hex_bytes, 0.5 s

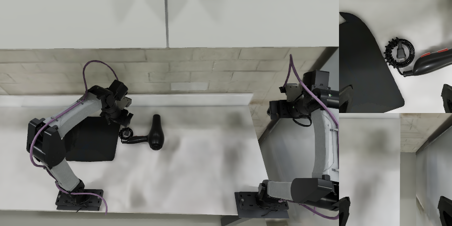R 425 639 439, 1 89 46, 100 -1 0, 90. L -260 787 509, 0 98 20, 91 8 -41, 89. Camera 952, -2 82 57, 100 2 0

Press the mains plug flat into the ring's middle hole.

done
